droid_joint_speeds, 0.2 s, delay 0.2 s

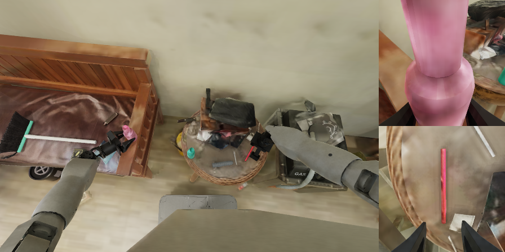R joints -26 -41 73 62 54 19 42, 430 -312 122, 0 0 -100, 56 83 0, 39. L joints -4 36 -20 -55 29 -33 47, 453 351 230, 63 -72 -29, -75 -66 0, 50. Torso joints -217. Base. Head 0 68. Camera 159 60 1115, 37 0 -93, 0 -100 0

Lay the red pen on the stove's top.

[-0.01, 0.25, 0.09, -0.52, 0.15, 0.10, -0.34, 0.55, -0.01, 0.00, 0.00, 0.00, 0.00, -0.02, 0.00, 0.04, 0.000, 0.000, 0.000, 0.00, 0.00, 0.00]
